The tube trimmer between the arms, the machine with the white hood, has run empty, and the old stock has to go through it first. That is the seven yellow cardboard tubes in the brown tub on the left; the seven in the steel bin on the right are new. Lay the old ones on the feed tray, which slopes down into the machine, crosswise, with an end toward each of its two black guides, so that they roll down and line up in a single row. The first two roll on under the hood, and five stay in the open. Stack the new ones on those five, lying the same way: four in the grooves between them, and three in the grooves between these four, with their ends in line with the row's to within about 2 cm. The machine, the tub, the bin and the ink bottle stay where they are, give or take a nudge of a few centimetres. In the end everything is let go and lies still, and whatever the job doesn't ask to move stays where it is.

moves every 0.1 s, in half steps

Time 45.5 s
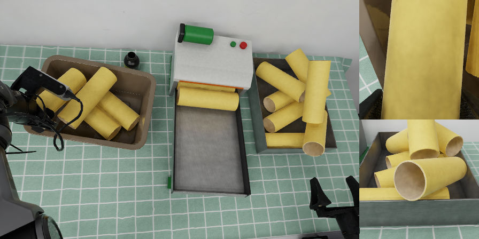C570 R621648265497528596600498504100 L437657303499597525589512455055

L506468494504500500490
L506436496510506503490
L506404498516514505490
L518374501522526507490
L530358506526536509490
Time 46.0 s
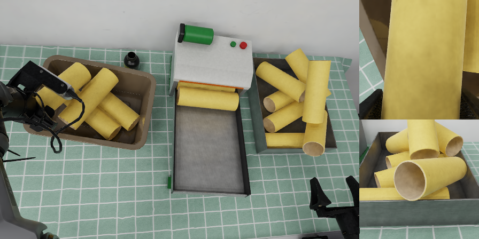C570 R621648265497528596600498504100 L441646302501595531585516449055

L554366505528540508490
L574380506530542508490
L586412507524540503490
L590434507520536501490
L588452505514532499490
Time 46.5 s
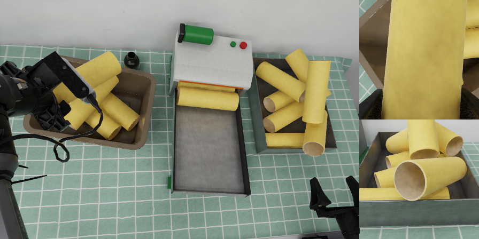C570 R621648265497528596600498504100 L456629303510590543568525431055

L588470501510530499490
L588482499506530496490
L588488499504532496490
L588494501504532496490
L588498501502532494490
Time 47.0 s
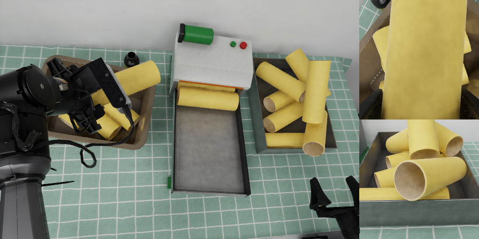C570 R621648265497528596600498504100 L475628304522589541553524419055

L588502501500530494490
L586508503498530494490
L586516503496530496490
L584520503496530496490
L582522503496530496490
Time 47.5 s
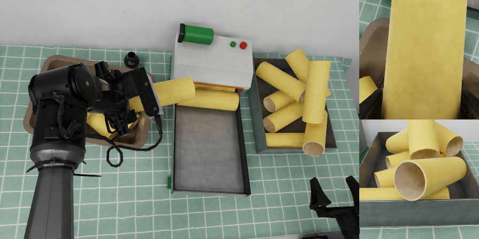C570 R621648265497528596600498504100 L494633304533589532536519409055

L582522505496530496490
L580522507496528496490
L580522511496528496490
L580520511498528496490
L580522511498528496490
